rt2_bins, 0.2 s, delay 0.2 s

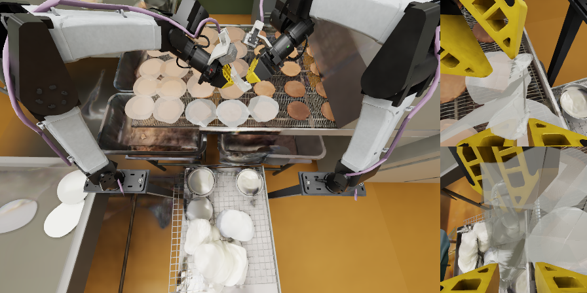R 299 -78 548, -40 71 -58, 83 2 -56, 24. L 293 -16 540, -19 -82 -54, -98 22 2, 7. Camera -78 11 926, 36 1 -93, 1 -100 0

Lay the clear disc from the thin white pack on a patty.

0 128 128 128 128 128 128 191 128 128 128 128 128 128 244
